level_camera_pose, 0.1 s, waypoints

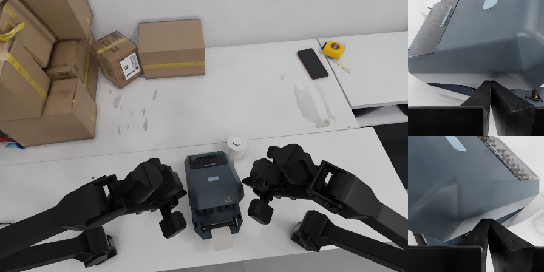R 109 644 212, -65 70 29, 39 -2 92, 0. L -60 648 182, 64 71 29, 43 -1 -90, 0. Camera 851, 0 88 48, 100 1 0
R527661303435570529539498592000 L485662296564571529543499410000

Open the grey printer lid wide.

R526659305433570525534499594000 L485660298564571531544500410000
